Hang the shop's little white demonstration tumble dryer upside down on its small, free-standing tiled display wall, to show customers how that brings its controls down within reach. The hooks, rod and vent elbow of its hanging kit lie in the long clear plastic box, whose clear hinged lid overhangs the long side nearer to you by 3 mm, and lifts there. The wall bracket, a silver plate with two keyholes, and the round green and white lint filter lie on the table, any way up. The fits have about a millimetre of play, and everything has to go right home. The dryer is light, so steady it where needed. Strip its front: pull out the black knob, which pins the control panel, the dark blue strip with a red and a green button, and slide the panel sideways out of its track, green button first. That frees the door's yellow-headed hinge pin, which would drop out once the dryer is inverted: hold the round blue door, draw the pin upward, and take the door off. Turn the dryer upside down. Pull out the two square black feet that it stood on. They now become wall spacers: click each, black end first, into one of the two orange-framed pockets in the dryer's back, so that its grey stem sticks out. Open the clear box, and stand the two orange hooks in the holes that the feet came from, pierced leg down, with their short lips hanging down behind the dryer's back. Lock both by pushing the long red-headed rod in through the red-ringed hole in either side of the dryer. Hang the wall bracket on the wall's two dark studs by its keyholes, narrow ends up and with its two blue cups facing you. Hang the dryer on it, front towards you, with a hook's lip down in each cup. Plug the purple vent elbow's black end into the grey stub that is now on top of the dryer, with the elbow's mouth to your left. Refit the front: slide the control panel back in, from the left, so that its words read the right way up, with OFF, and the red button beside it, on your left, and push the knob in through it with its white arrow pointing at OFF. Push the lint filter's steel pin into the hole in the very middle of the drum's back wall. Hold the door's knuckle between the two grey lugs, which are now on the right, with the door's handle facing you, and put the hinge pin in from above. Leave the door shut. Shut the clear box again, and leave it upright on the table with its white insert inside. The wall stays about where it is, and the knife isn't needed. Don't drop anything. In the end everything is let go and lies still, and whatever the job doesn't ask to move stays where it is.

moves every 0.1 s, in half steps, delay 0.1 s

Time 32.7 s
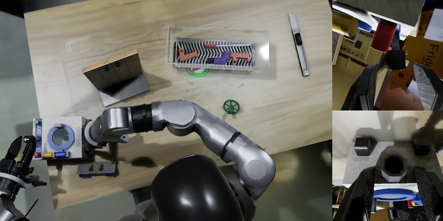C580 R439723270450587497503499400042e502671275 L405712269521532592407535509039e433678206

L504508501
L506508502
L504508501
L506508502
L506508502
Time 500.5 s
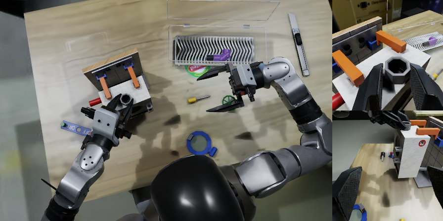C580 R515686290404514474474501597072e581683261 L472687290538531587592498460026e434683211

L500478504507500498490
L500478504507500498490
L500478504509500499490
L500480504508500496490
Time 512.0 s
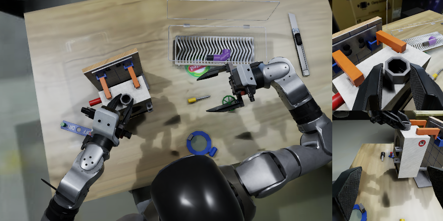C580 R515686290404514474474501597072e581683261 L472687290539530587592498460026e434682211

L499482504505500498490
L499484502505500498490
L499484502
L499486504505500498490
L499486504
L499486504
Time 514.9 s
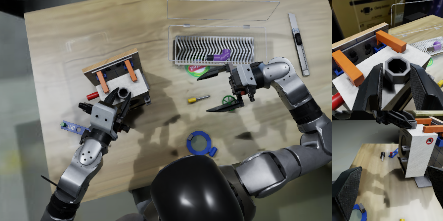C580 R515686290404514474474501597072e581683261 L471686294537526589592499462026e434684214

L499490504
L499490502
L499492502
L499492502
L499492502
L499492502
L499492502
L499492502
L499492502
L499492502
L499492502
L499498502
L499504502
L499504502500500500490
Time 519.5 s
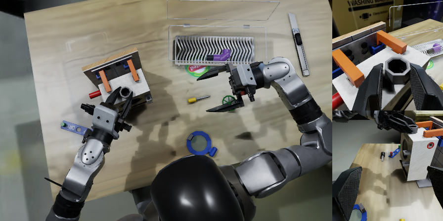C580 R515686290404514474474501597072e581683261 L472689295539521590592500460026e436688212

L495520496492498504490
L494520498492498504490
L494514498492498504490
L494506498492498504490
L495498496492498504490
L493492497493498502490
L493486495
L503470497
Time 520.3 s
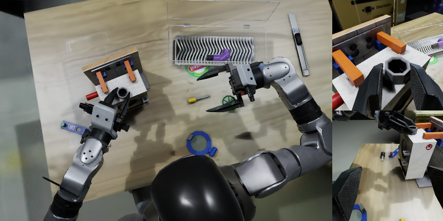C580 R515686290404514474474501597072e581683261 L470690295536527589593501462026e435686213

L505472498
L507478498
L507484498
L507486498
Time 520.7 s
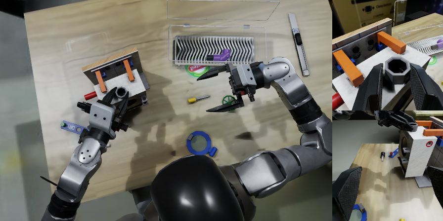C580 R515686290404514474474501597072e581683261 L469688295536527589593500462026e434685213

L507484498
L507484498
L507486498
L507486498
L507486498
L507486498
L507486498
L507486498
L507488498
L504494500
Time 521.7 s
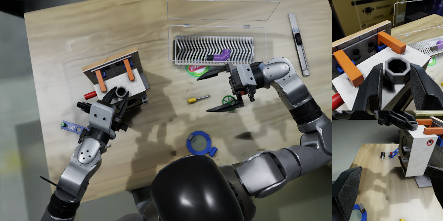C580 R515686290404514474474501597072e581683261 L470687295537526589592500462026e434685213

L503496499
L503496499
L502496501
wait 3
L501502498
L501506498
L501504498
L501504498
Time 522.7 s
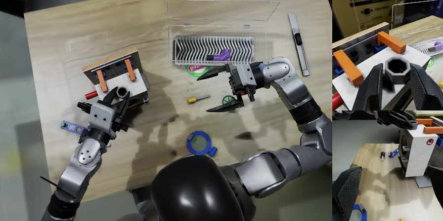C580 R515686290404514474474501597072e581683261 L470687294538526589592500461026e434685213

hold
hold
hold
hold
hold
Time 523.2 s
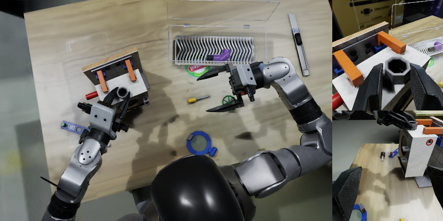C580 R515686290404514474474501597072e581683261 L470687294538525589592500461026e434685213

hold
hold
hold
L499504502
L499508504
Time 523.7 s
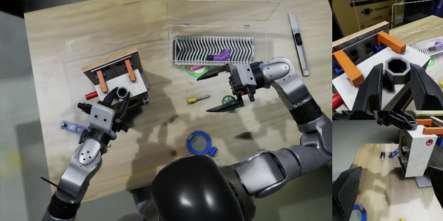C580 R515686290404514474474501597072e581683261 L470687294537525589592500461026e435685213

L499510504
L497512503
L495512502
L497512501
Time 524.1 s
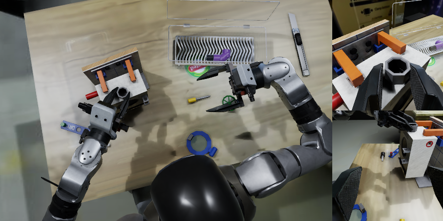C580 R515686290404514474474501597072e581683261 L470689295538525589592500461026e435686213

L497510501
L497506501
hold
hold
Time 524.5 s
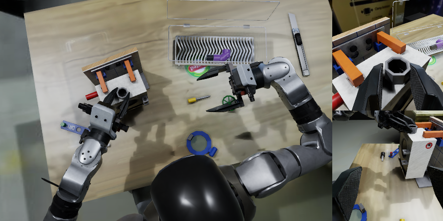C580 R515686290404514474474501597072e581683261 L470690295538525589592500461026e435686212

hold
L500506500
L500510500
L502512501
L502508501
L502510501
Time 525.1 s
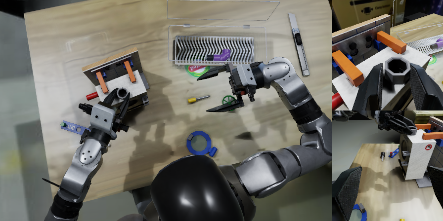C580 R515686290404514474474501597072e581683261 L470691295537525589592500461026e435687212

L502512501
L502514501
L500512500
L498510499
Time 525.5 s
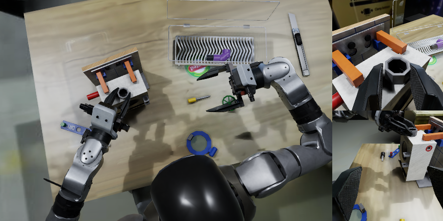C580 R515686290404514474474501597072e581683261 L470691295538524589592500461026e436688212

L498510499
L498510499
L498510499
L498510499
L498510499
L498510499
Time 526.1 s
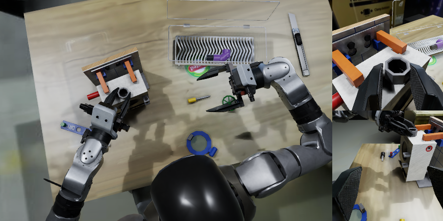C580 R515686290404514474474501597072e581683261 L470692295538523589592500461026e436688212

L498508499
L501508498
L501508498
L501508498
L501508498
L501508498
L501508498
L501508498
L501508498
L501506498
L501506498496500500520
L501506498496500500520
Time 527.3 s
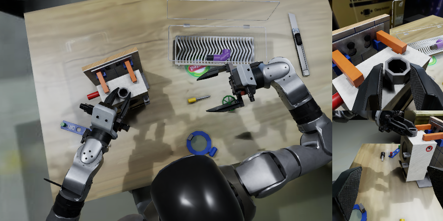C580 R515686290404514474474501597072e581683261 L470692295538524589592500461027e436688212

L501506498496500500516
hold
hold
hold
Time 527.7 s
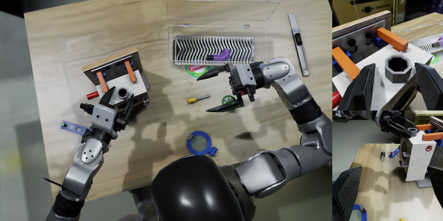C580 R515686290404514474474501597072e581683261 L470693295537525589592501462044e436688212

hold
hold
hold
hold
hold
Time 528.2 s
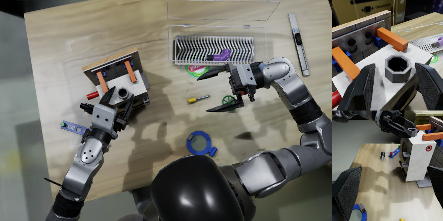C580 R515686290404514474474501597072e581683261 L470693295537526589592500462044e436688212

R501506509500502494462 L497496490
R503510516500504487462 L492492482
R504516523501504481475 L488490474
R504518525499504480493 L488484474
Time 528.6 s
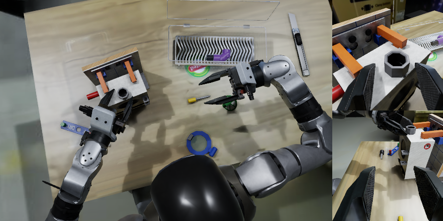C580 R515687291405518475475502597039e581682262 L469693293537527589592500462044e435687210

R503518520500504483500 L490480475
R504516517499504487500 L488476474
R503512514500504489500 L488474474507502498500
R503510514502504490500 L488472476507502498500
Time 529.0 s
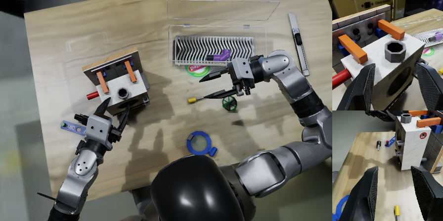C580 R516689294406526477477504597035e581679265 L467692288537529588592500462044e435683204

R504512517501504485500 L491470478512510507500
R505514521502504484500 L495470474518516515500
R504512518500504487500 L494474483520514516500
R504514518501506485500 L495476490521518523500
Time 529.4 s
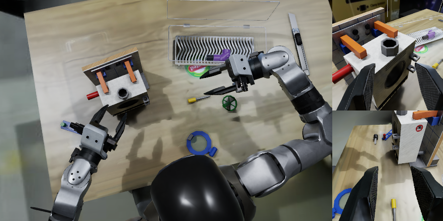C580 R516691297408533478478504598035e581677267 L466690283542526587590503456044e436680198

R506516519502506484500e500476511 L500478496524524526500
R506516524503506480500 L498486495524526533500
R506516524503506482500 L498490495524526533500
R504514523502506484500 L500492494523526534500
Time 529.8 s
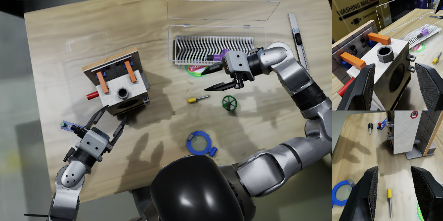C580 R517693300412543481481505598035e580674269 L467686281551523583580522444044e436680197

R508518524501506481500 L500494496523526534500
R510518525501506479500 L500496496523526534500
R512518524501506479500 L500496496523524534500
R512520524503508480500 L500498494522524534500
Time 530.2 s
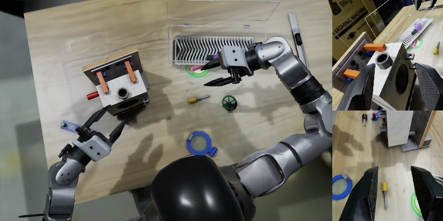C580 R517695303416551483484506599035e579671271 L468685280560523577564544437044e436680199

R512518526503508480500 L501500492521524536500
R510518525503508480500 L502500494521524536500
R512518524503506480500 L502502494523524536500
R512520524501506479500 L502502494523524536500
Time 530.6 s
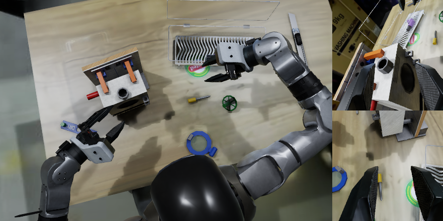C580 R518697306421560486487506599035e578670273 L468684279566526570543563436044e435681201

R514516525504506478500 L500504494521524536500
R514518525502508477500 L502504494521524536500
R517520523502508477500 L501504496521522536500
R515518523503508480500 L502506494520522537500
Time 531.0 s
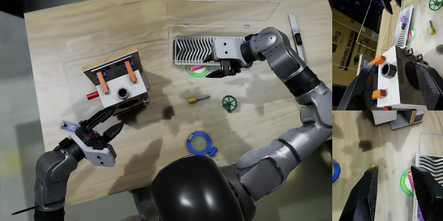C580 R520700310428569490490505599035e576668276 L469684278570531564519578441044e434682205

R515520523503508480500 L502506494520522537500
R515518523503508480500 L502506494521522536500e499512525
R514516525503508480500 L501506496521522536500e501512526
R515518523501506479500 L501504498523520536500
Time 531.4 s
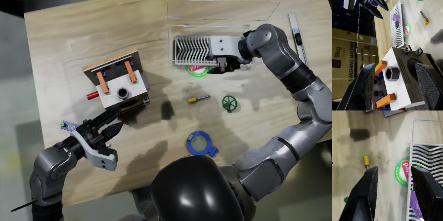C580 R521703313436577493494504600035e574668278 L470684277571539558494586450044e434682209

R515518523501506479500 L499502497522520538500
R517518523502508477500 L501504496522520538500
R517518523504508478500 L501508496520520537500
R515518523503508480500 L503508497520520537500
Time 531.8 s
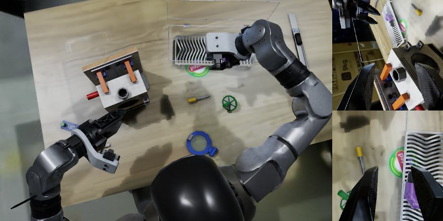C580 R523705316445583495497504600035e572668281 L471683277569547555469588465044e433682213

R515516523503506480500 L503508497521518536500
R513512518503504486500 L501508498514512525500
R513512518503506486500 L500508500513510522500
R511508517503506486500 L500504500515512523500
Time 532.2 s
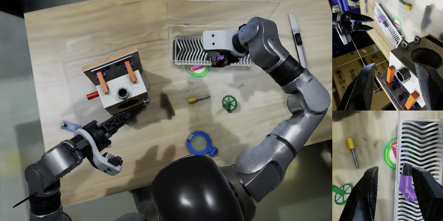C580 R525708319453588497499503600035e569668283 L472684276565553554450584479044e433682216

R508506518503504486500 L503502499514512525500
R511508517502504488500 L503504497514512525500
R511508517502504488500 L503504497513512522500
R509506516504504489500e491486507 L501506498512510519500
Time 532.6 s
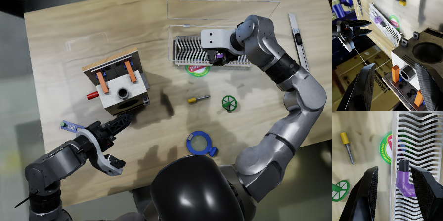C580 R526710321459591498501503600035e567668284 L472684276562557554438578489044e433681218

R507504515504504489500e491486507 L500504500511508517500
R508508512502504490500 L502504501511508517500
R505508510501504492500 L502502501512508519500
R506506513503504493500 L502502501512508519500
